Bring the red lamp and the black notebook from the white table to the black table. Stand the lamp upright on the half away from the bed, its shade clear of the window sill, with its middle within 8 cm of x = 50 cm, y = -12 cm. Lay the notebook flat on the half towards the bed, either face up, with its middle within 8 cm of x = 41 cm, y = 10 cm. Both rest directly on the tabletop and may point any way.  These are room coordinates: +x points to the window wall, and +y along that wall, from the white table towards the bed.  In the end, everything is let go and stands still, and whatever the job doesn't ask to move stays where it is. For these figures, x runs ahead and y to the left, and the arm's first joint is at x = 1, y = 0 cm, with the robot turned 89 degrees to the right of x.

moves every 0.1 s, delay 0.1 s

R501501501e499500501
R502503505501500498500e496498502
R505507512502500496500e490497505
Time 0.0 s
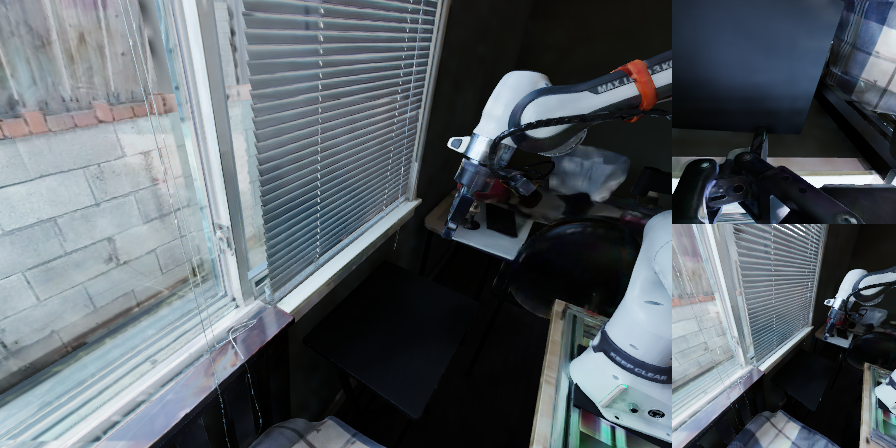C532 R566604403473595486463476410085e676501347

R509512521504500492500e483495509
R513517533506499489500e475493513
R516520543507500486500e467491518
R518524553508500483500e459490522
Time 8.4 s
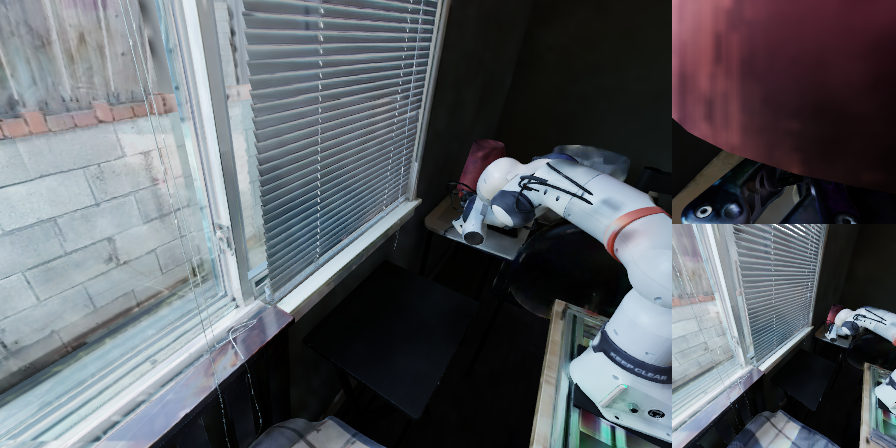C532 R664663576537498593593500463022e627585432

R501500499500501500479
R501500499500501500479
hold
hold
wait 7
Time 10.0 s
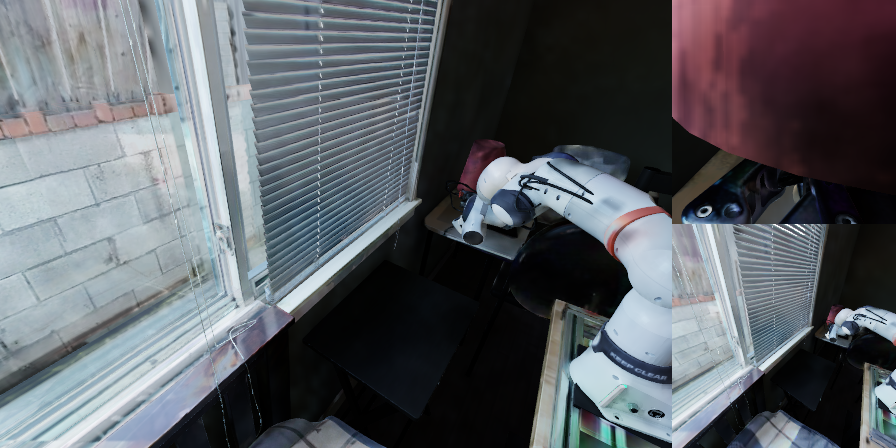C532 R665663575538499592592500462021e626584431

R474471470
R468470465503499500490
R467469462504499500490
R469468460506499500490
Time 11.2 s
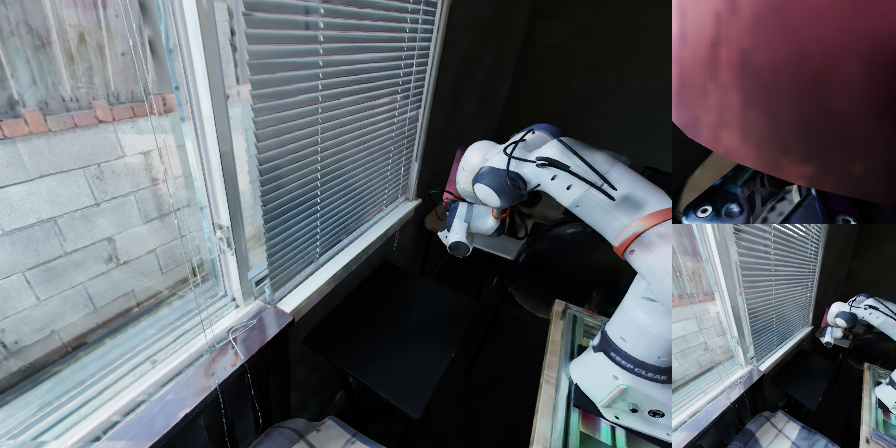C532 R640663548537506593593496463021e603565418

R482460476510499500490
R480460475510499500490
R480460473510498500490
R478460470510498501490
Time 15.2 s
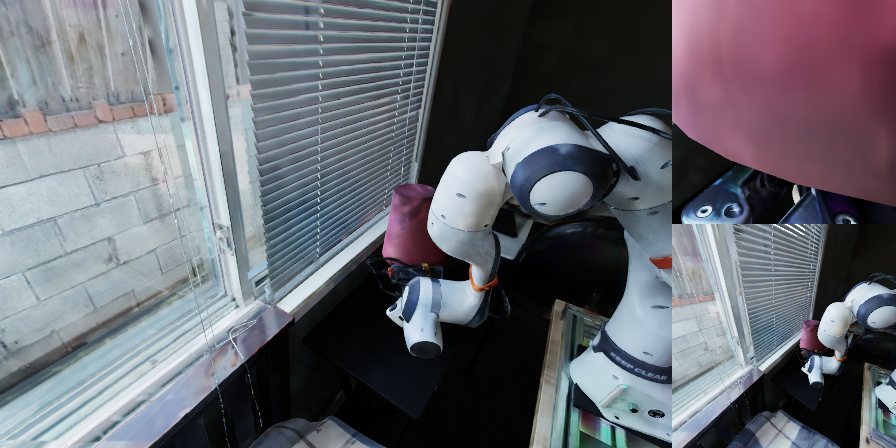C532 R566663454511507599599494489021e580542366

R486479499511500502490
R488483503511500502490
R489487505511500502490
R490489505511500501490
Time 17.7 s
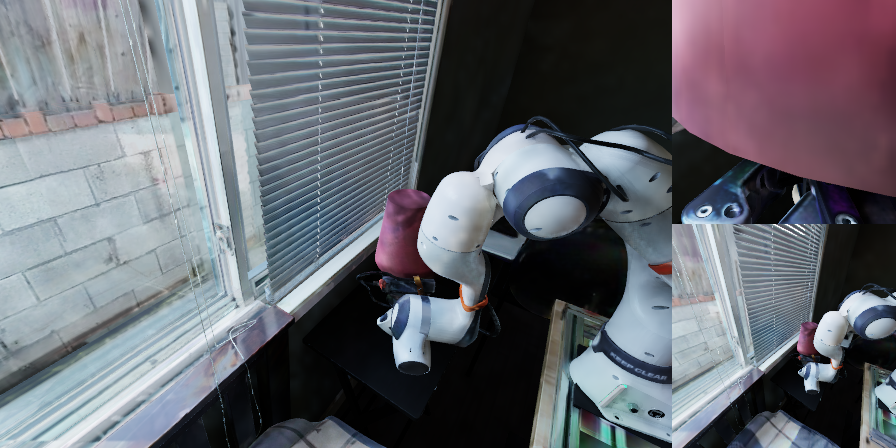C532 R560663449511498599599496489021e576549363

R501502502500499501525
R501502502500499501525
R501501502500499501517
R501499502500499501509
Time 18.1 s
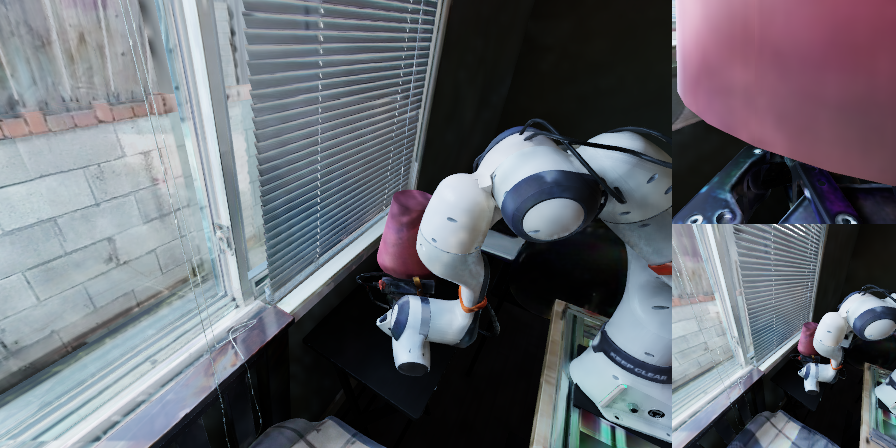C532 R560664449511498599599497489042e576549363

R501498501
R500497501
R500498500
R501498500
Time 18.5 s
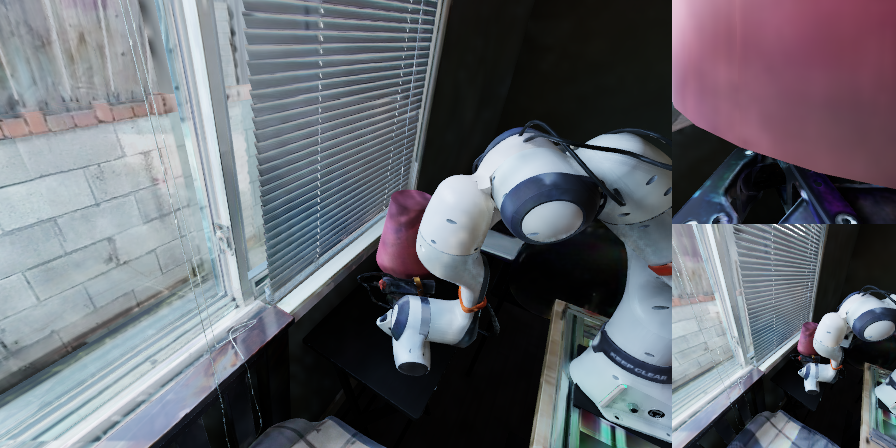C532 R560664450511498599599497489047e576550362

R501498499
R501498499
R502498499
R501499487499500499539
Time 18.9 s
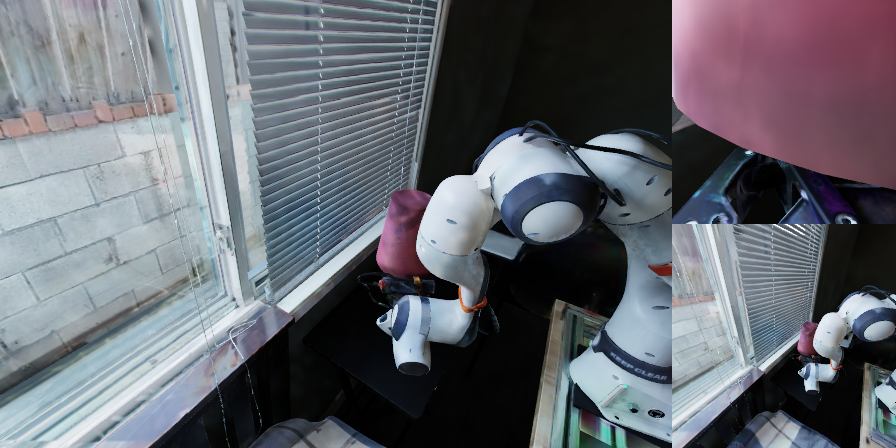C532 R560664450510498599599497490047e576550362

R499499475499500499539
R499499461499501500536
R501498451500502500527
R504495449501503500518
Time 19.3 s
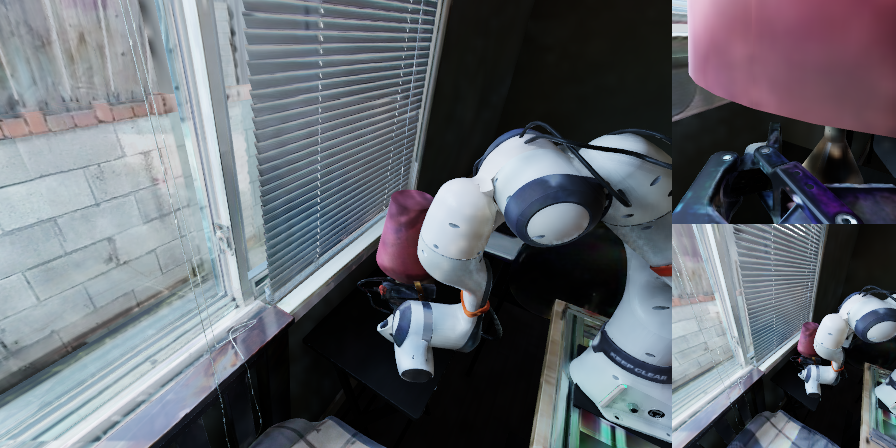C532 R559666444508500600600497492071e576550360

R506492459502503500509
R512491467502503500500
R517490475502504500500
R520490479502504500500
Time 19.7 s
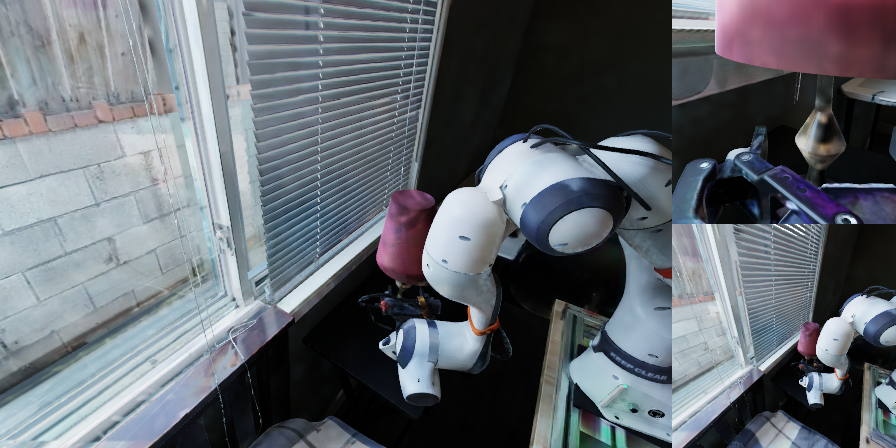C532 R558667432507500600600496493085e576549354

R520490481502504500500
R517490483502504500500
R515490484502504500500
R513490486502504500500
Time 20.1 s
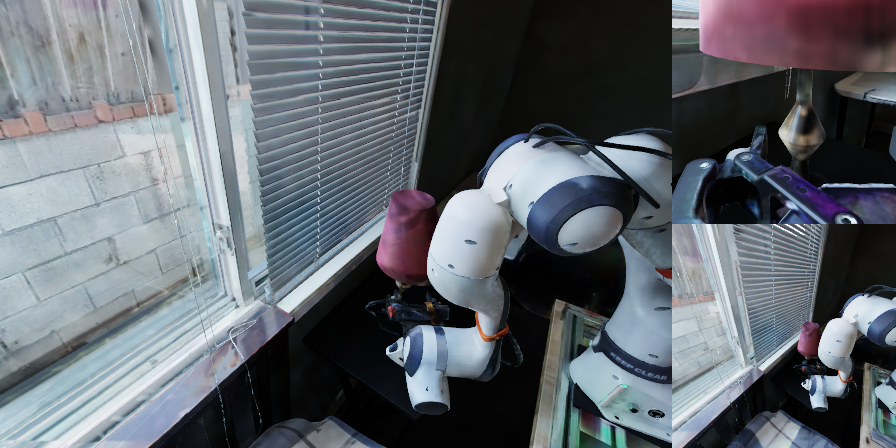C532 R562667428507500600600496493085e576548353

R512490486502504500500
R512490487502503500500
R512490486502503500500
R510490489502503500500
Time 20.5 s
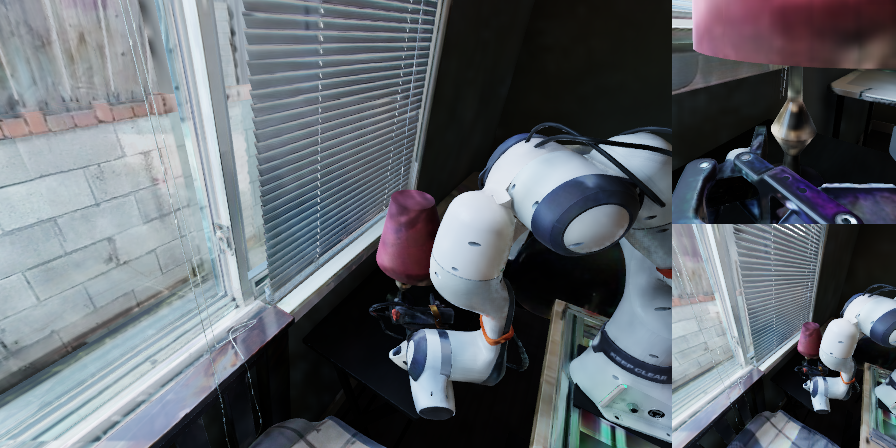C532 R564667426508500600600496492085e576548352

R508490491502504500500
R507490493503504500500
R506490494503504500500
R506491494502504500500
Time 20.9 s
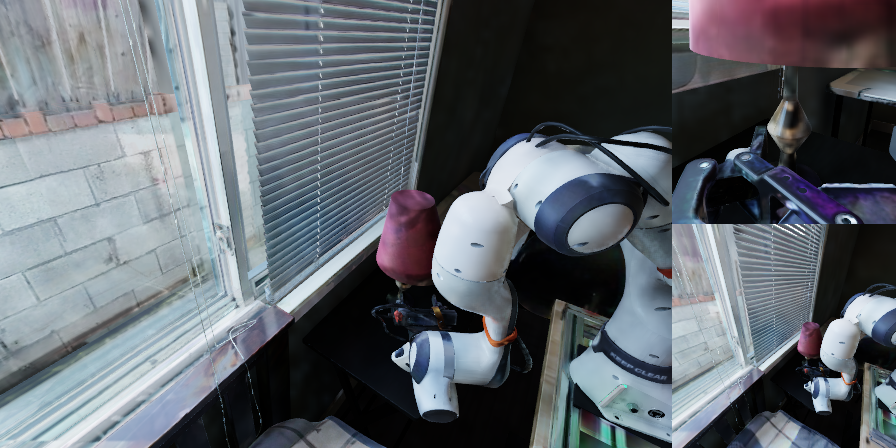C532 R565666425507500600600496493085e577547351

R506491494502504500500
R504493495502503500500
R502495497
R501498500
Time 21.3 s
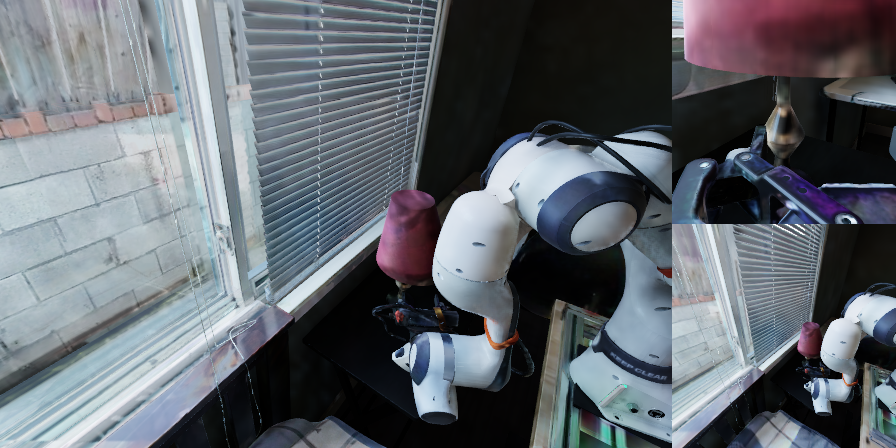C532 R566664423510498599599497490085e577547351

hold
hold
hold
hold
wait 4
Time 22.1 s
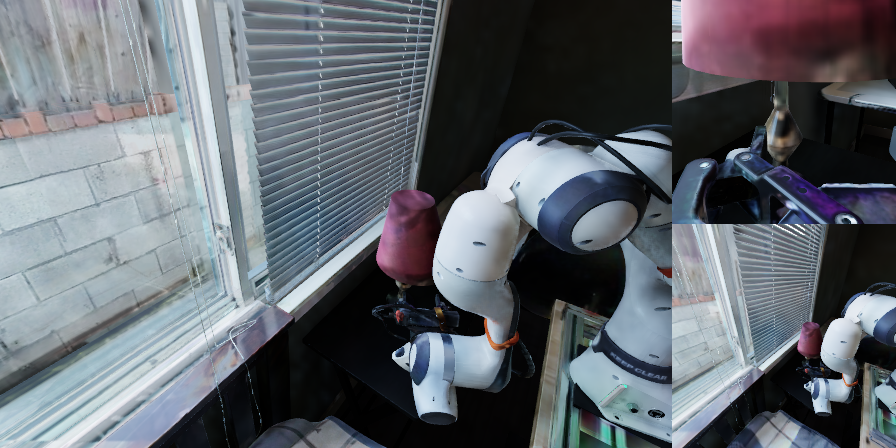C532 R567664423511498599599497489085e577547351

hold
hold
R498501499
R498501499
R498501499
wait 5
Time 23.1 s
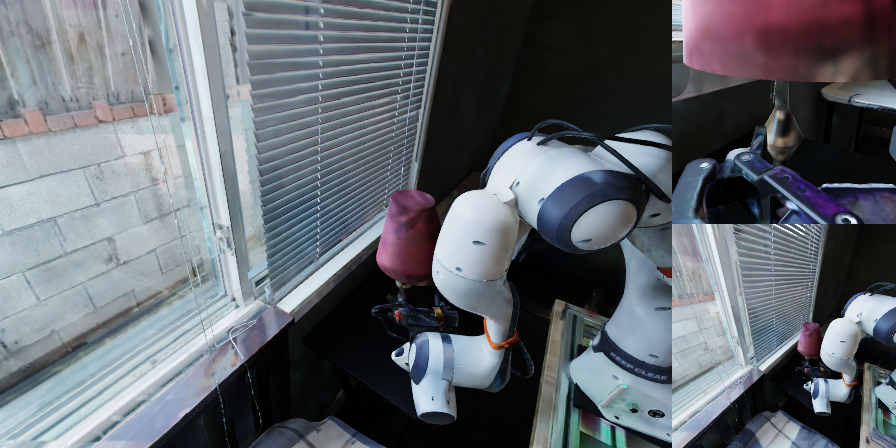C532 R566664423511498599599497489085e577547351

hold
R516503499496503499466
R531505498493507497466
R545507497489510496469
R541504497490509497479
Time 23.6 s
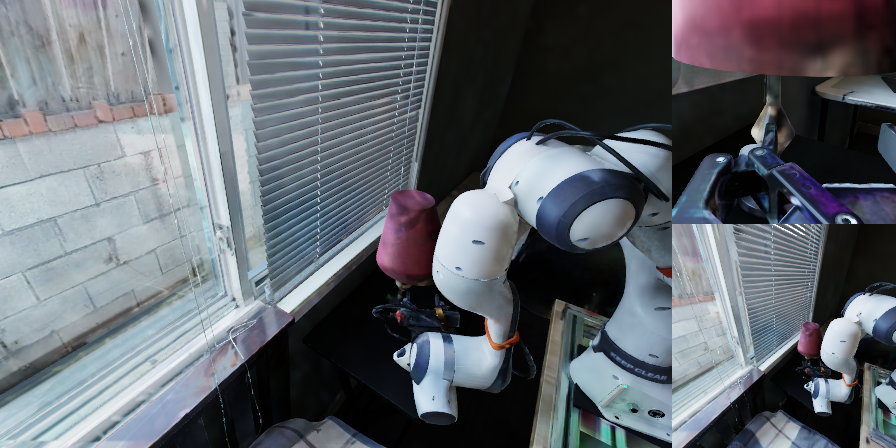C532 R570665423514500599599495486068e577546352

R544502497489510497488
R546501495488511497500
R552502494486512496500
R543500495488510497500
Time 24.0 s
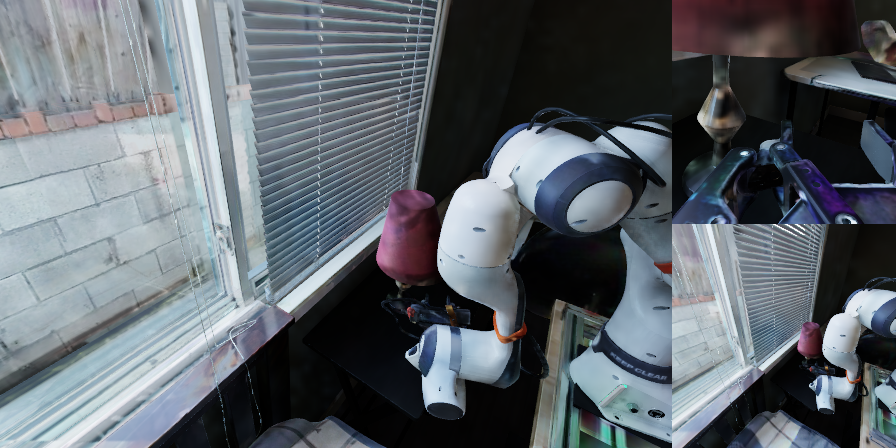C532 R582668422524507597597489477051e578543356

R544499495488510497500
R547500494488511497500
R552501493486512497500
R543500494489510498500
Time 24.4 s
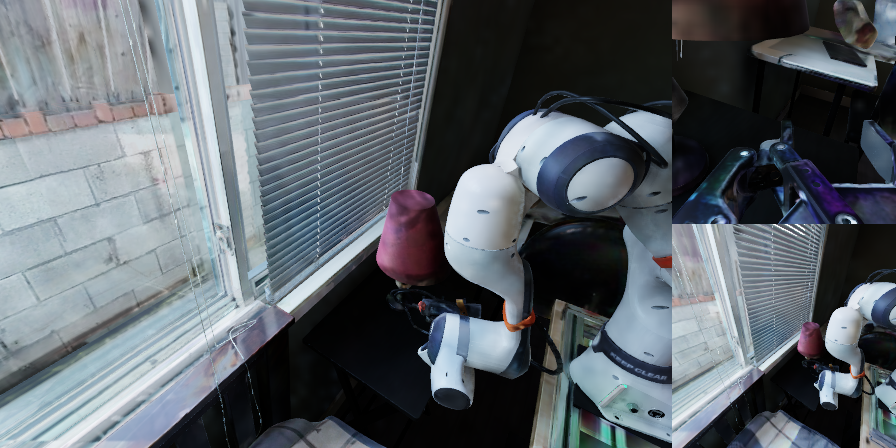C532 R594669421534516593593482469051e581539361

R544497497488510498500
R547495498487511499500
R552494499485513499500
R542493499488510500500
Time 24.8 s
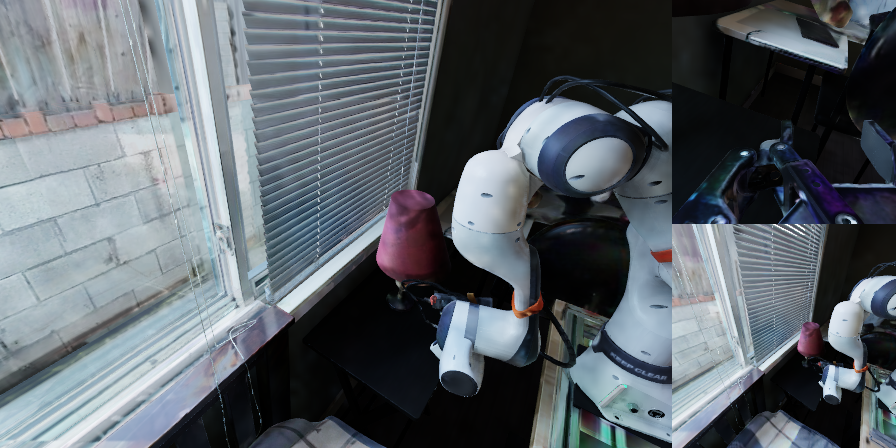C532 R606670421543524587589476462051e585534366

R542489504487510502473
R542486508486510503473
R546484511485511504476
R545479518484510507485
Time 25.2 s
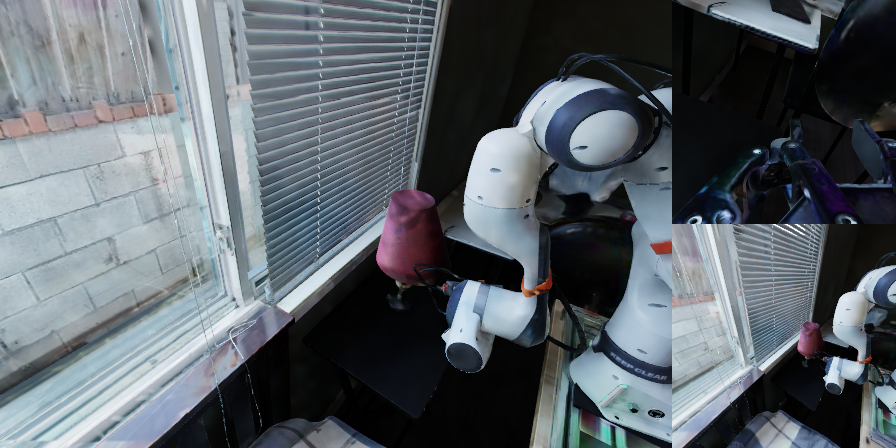C532 R617669423553532578584471455034e592527372

R542475522483509509494
R540472523483509511500
R529476515487506509500
R528469521486506513500
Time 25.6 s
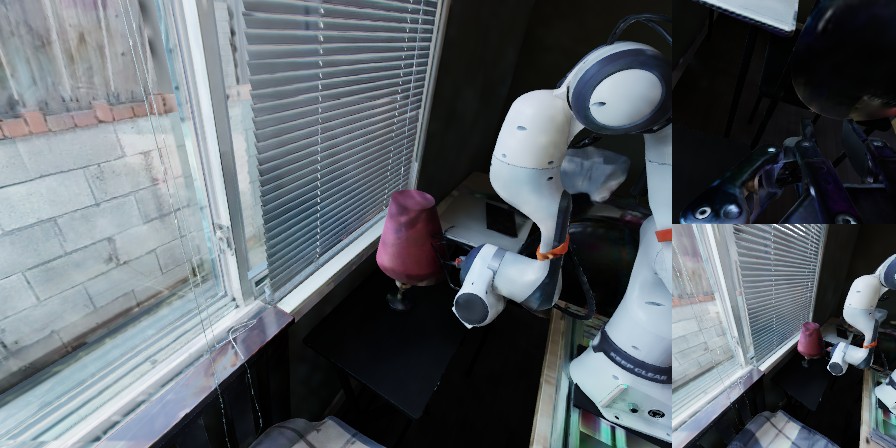C532 R629664431559545567581468450024e606516378

R527463529485506516500
R528455540483506521500
R529447546482507524500
R528444547483507525500
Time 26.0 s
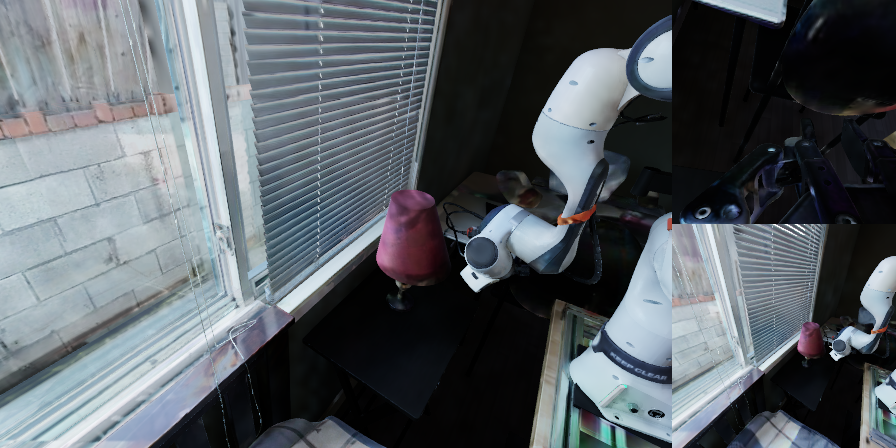C532 R637655443558561554580471447024e628505377

R524443546484506526500
R520447546485507525500
R517451550486507525500
R515462548489506521500
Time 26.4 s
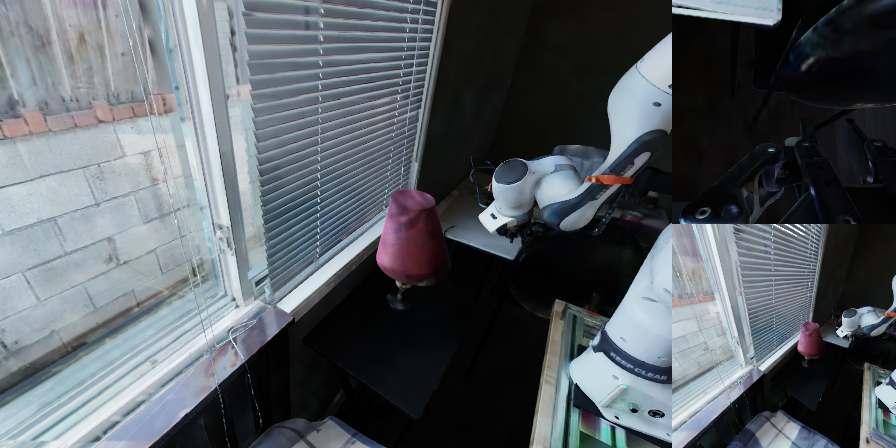C532 R647638458547581536579480443024e653499367

R514473546492505517500
R513482542493504514500
R508491532495503510500
R510495535496503509500
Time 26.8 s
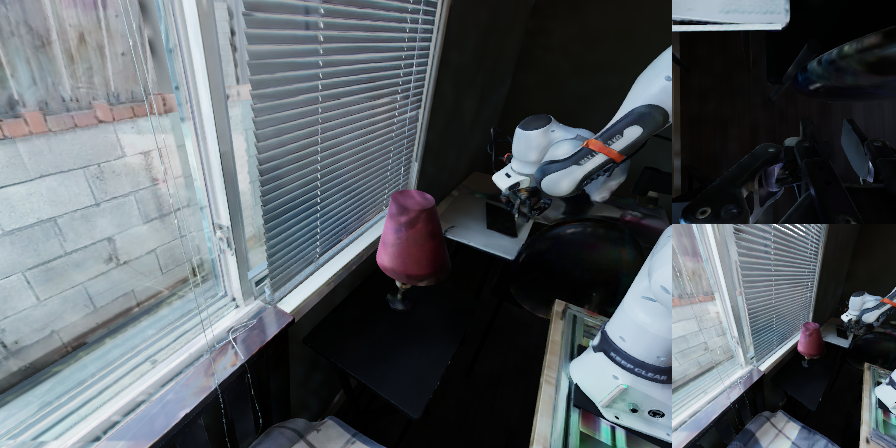C532 R653627471533591525578488439024e658499365

R512499539497504508500
R516499545497505508500
R514500540498504505500
R516504543499504504500
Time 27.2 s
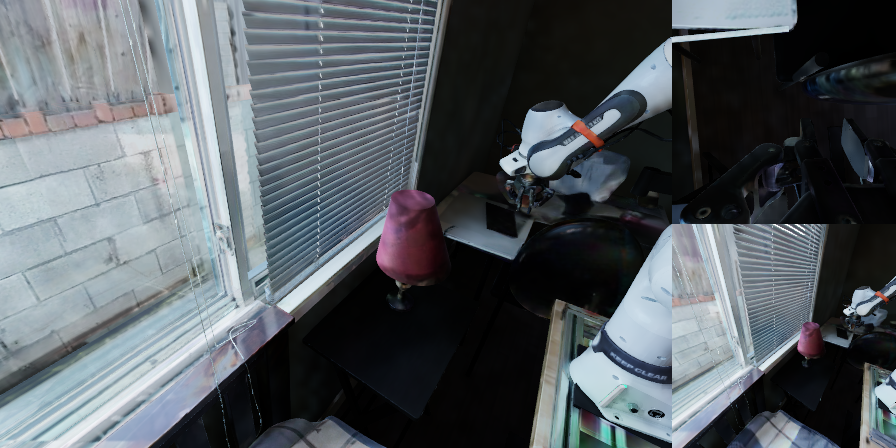C532 R657625480525595519576494435024e656499370

R517508545500505503500
R521510549500506503500
R520509542501505501500
R523513543502505499500
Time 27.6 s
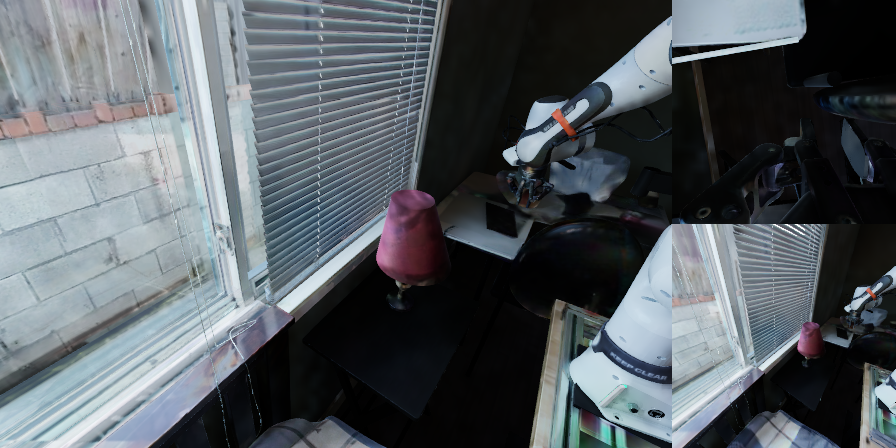C532 R661625490519597517572497431024e648501378

R525517543503506499500
R527520546503506499500
R523519539503505499500
R523522540503505498500
